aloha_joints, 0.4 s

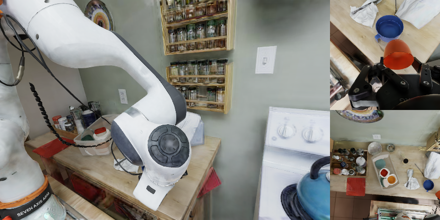R joints -28 9 -40 -141 49 120 32, 259 -328 94, 45 42 -79, 68 -73 0, 72. Camera -77 -593 508, 78 52 -35, 52 -85 -10
[-0.493, 0.159, -0.698, -2.456, 0.848, 2.089, 0.552, 0.82]

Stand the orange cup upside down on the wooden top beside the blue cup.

[-0.685, 0.470, -0.644, -2.247, 1.024, 1.725, 0.313, 0.36]
